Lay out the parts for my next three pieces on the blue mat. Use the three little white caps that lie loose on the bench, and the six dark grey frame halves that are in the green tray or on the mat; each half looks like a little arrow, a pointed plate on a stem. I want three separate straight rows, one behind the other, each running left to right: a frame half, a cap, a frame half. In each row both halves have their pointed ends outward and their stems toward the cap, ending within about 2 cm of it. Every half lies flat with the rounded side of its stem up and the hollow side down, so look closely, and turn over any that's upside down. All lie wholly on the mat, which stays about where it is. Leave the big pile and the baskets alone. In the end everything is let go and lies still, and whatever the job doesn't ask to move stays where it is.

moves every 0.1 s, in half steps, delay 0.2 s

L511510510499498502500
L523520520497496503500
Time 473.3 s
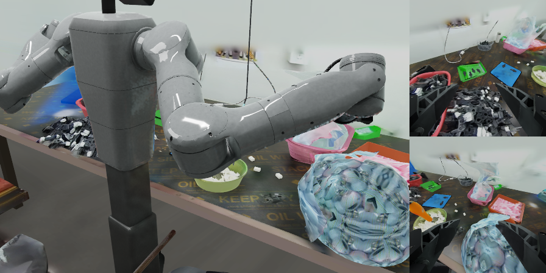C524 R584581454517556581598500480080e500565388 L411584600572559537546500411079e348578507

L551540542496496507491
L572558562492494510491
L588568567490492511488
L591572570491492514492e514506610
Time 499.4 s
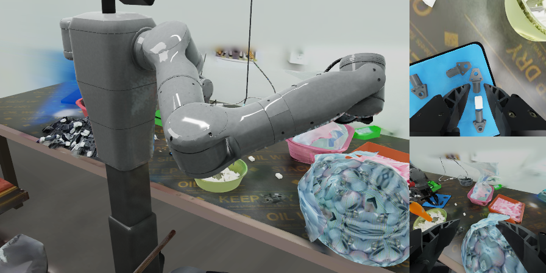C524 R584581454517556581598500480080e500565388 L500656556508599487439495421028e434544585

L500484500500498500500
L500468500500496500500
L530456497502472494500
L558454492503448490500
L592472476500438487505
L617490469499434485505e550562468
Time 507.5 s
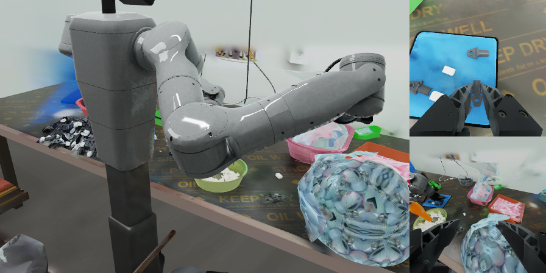C524 R584581454517556581598500480080e500565388 L514656562508593537598500478015e442570573

L498486499500506500490
L498470499500512500490
L499462502500540500490e482450534
L501462503500566500490e466440546
L483472520503578499490
L473482525501582498490
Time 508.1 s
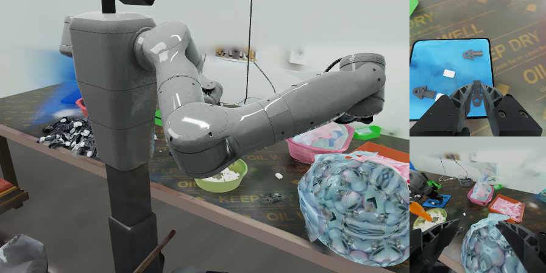C524 R584581454517556581598500480080e500565388 L514651561516593533591500458015e439565577

L458494531501580503490
L455496534502580501490
L455500536502580501490e410472523
L452502537501578503490e417480515
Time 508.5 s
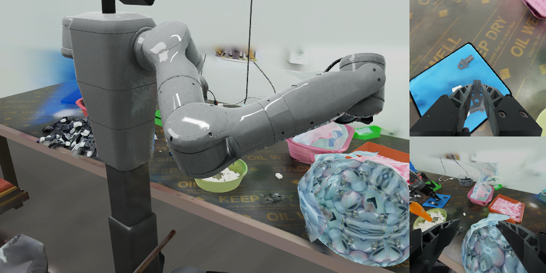C524 R584581454517556581598500480080e500565388 L509648565533593519551499414015e425554586

L456502532499578502490
L457502536501578503490
L455504542503576503490
L457504543502574501490e489468503
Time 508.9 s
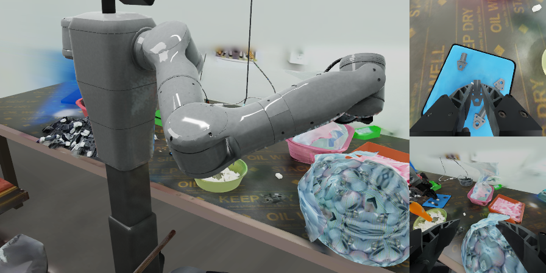C524 R584581454517556581598500480080e500565388 L501649570538592496492499400015e411548589

L467502537502552501490e493484502
L479502527501532503490
L492500510502516501490
L498500508
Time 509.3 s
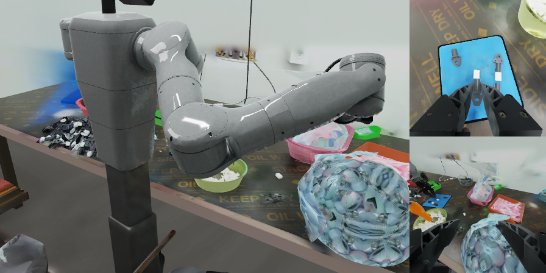C524 R584581454517556581598500480080e500565388 L494649576532592480448499414015e408542590

hold
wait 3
L502514501
L501528503
L498536499
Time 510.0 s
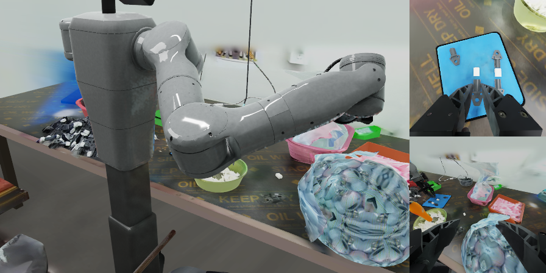C524 R584581454517556581598500480080e500565388 L494650578532593480445501417015e410542590

L498534499
L498520499499500502514
L498508499500500500514
L500502500500500500510
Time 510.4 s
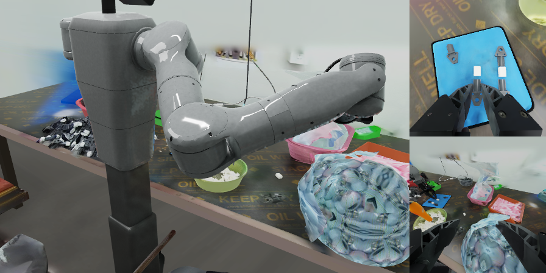C524 R584581454517556581598500480080e500565388 L494655578532593480445500417016e411544590

hold
hold
hold
hold
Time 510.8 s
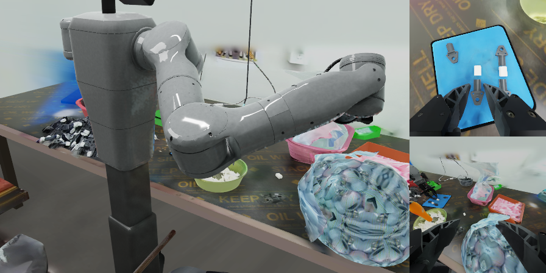C524 R584581454517556581598500480080e500565388 L494656578532593480445501417027e411544590

L499482497499496502500
L501464498499494502500
L486442535500474500500
L468434572501452503500e418490498
L452442602501444504500e408500493
L448452607499444502500
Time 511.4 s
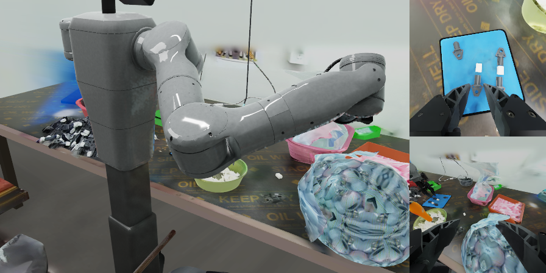C524 R584581454517556581598500480080e500565388 L490649582531594484457499410027e405542590

L440468619501442504500
L437476622503442505500
L438486625503442505500
L435494626503442505500
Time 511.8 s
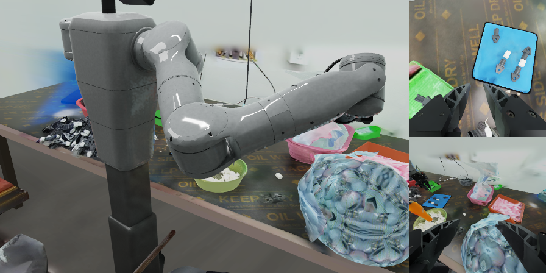C524 R584581454517556581598500480080e500565388 L478641604531595497497497400027e391542588

L433502627503442505500e485520495
L431502627502442507500e497522497
L433504619500442506500
L437502616501446504500
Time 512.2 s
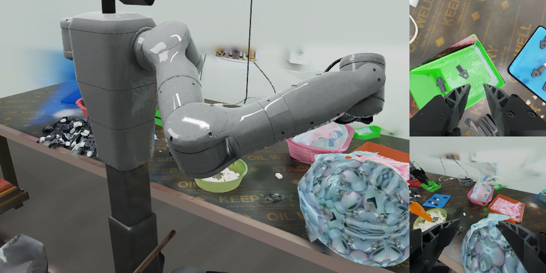C524 R584581454517556581598500480080e500565388 L465640629525596510538500408027e387544586

L453502586501462503500
L468500559501474503500
L489500526499488502500
L497498510
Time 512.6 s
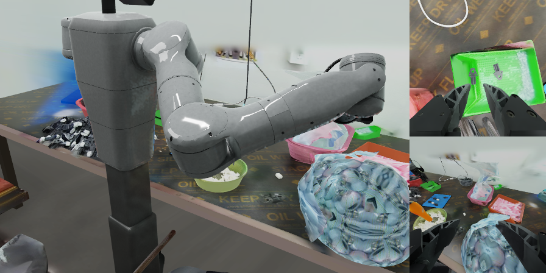C524 R584581454517556581598500480080e500565388 L453641649518597517566501425027e389547587

hold
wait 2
L503524499500498500500
L503548499
L499562497500496500500
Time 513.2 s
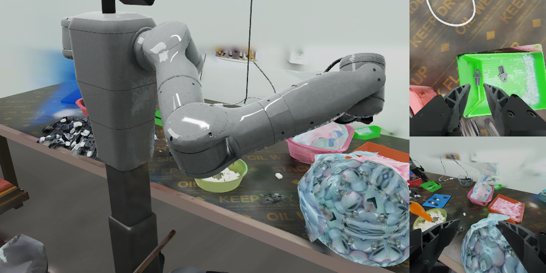C524 R584581454517556581598500480080e500565388 L452641651517597518568502427027e391547587

L496562499
L494552498
L496540499
L496522501
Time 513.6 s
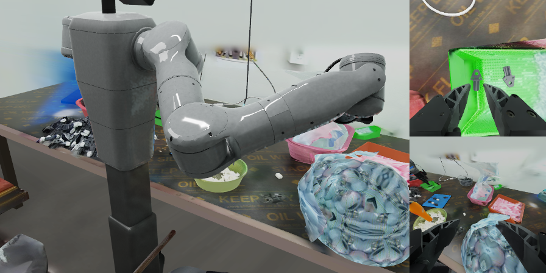C524 R584581454517556581598500480080e500565388 L453652651517597518570501428027e395552587

L497512501
L499504502500500500481
L498504499500500500481e506492502
L497502501502500501490e506492502
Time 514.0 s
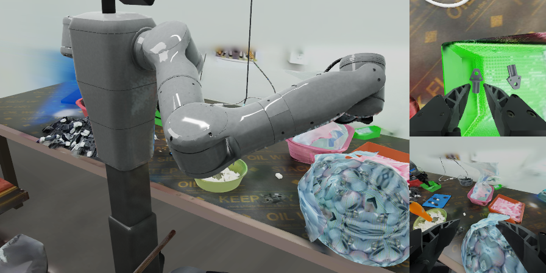C524 R584581454517556581598500480080e500565388 L453656651517597518570501429022e397553587

L497502501501500503494
L498502499499500502494
L498502499499500502494
L498484499
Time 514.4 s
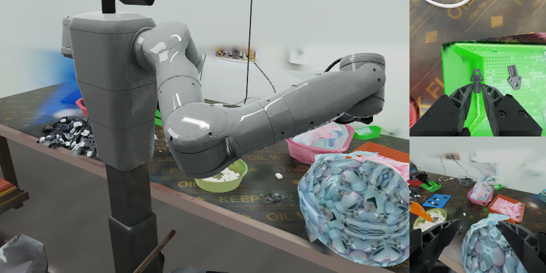C524 R584581454517556581598500480080e500565388 L453656651517597518570501429015e397552588

L498464499
L503422499501512498490
L507388498501522498490
L539414458503534499490
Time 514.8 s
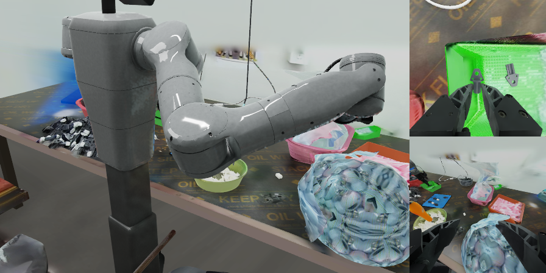C524 R584581454517556581598500480080e500565388 L452651650516597517569502427015e395550588

L569460413503546499490
L580494379498552499490
L577500382498550499490
L576502384500548500490
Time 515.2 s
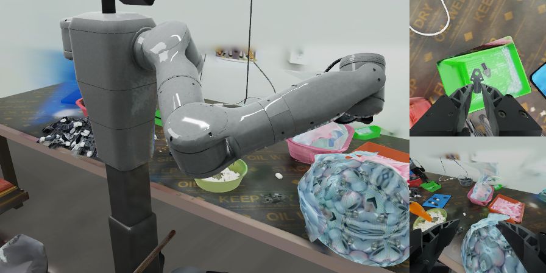C524 R584581454517556581598500480080e500565388 L461638639520597513547502412015e390543587

L579502383500550500490
L577506382498550499490
L576510384498550499490
L575516386500550500490
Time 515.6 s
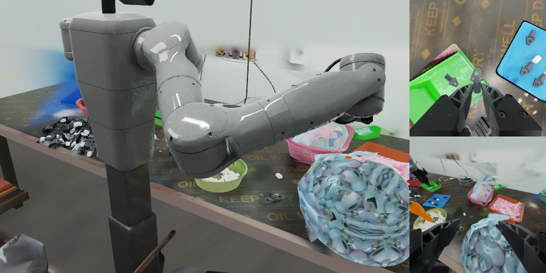C524 R584581454517556581598500480080e500565388 L476639616523597505514502401015e394542588

L575520386500548500490
L572524385500548500490
L570528384500550500490
L566528389499546502490
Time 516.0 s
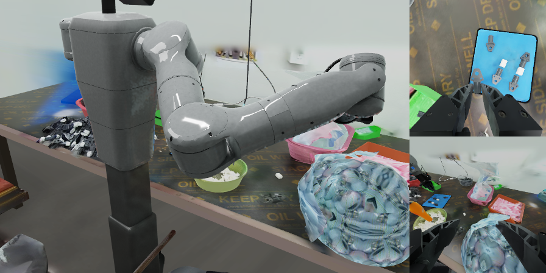C524 R584581454517556581598500480080e500565388 L492642593524597497479502402015e406542589

L566528395499542502490e584524488
L546526431500530500490e559522488
L527524456498518499490
L510514489500508500490
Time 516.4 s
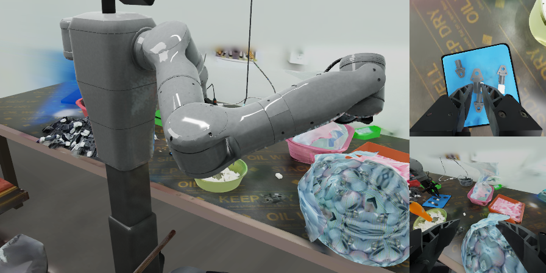C524 R584581454517556581598500480080e500565388 L505647571522597489450502414015e422544588

L501508496
hold
hold
hold
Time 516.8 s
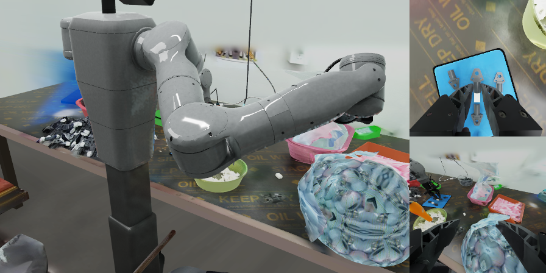C524 R584581454517556581598500480080e500565388 L508649568521597488445502417015e426546587

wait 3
L500516500
L500532500
L498536499
L498532499
L500518500502500501517
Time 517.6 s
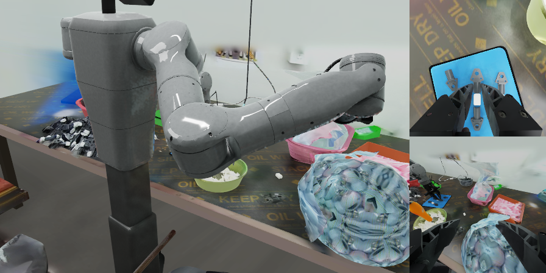C524 R584581454517556581598500480080e500565388 L508653568521597488445502417015e427548587

L500508500502500501517
L500502500500500500513
hold
hold
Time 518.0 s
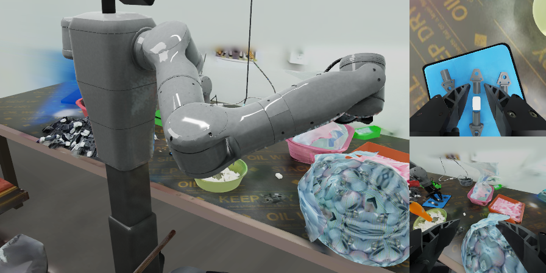C524 R584581454517556581598500480080e500565388 L508656568521597488445502417029e428550586

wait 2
L499482502500496500500
L499462502500492500500
L489444532500468500500
L475440563500446500500
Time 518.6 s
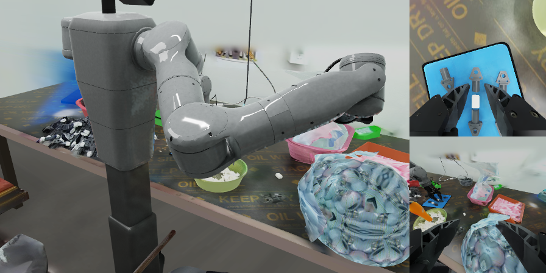C524 R584581454517556581598500480080e500565388 L507655568520597488446501416030e426550586

L458454596500436500500
L451466606497432501500
L445472617497430501500
L446472621497432501500e445496501
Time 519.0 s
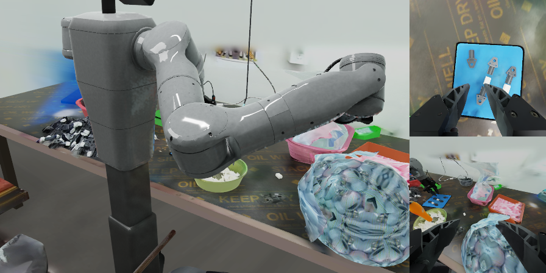C524 R584581454517556581598500480080e500565388 L500645583522597497482501402030e414549589

L440476624497432501500e458490501
L441478630501430503500
L441486628501430503500
L442494624499430502500
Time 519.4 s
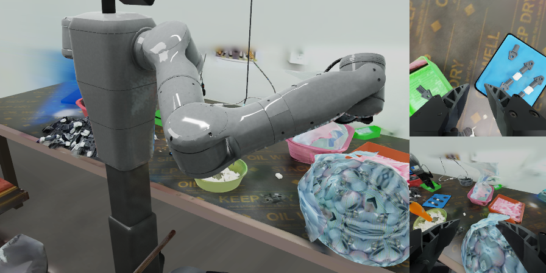C524 R584581454517556581598500480080e500565388 L488641607519598505532499405030e403549589

L439502621499432504500
L442502620499436504500
L461502588499454502500
L475500557502470501500
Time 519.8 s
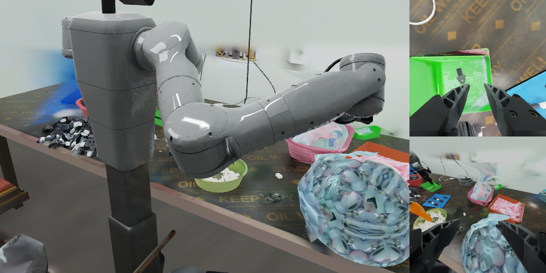C524 R584581454517556581598500480080e500565388 L476640632512598513573499432030e402549589

L491500522500486500500
L498498506
hold
hold
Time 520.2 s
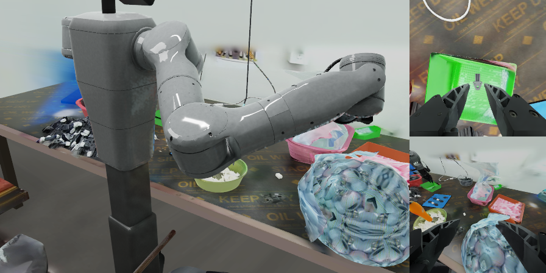C524 R584581454517556581598500480080e500565388 L470641642509598515585500447030e404550589

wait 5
R494502517502498501500 L502522501
R489506534504494499500 L502542501
R476512574510488501493 L500564500500502500500
R466516605515484501493 L497574501
R456518622516480501491e515516511 L494560498
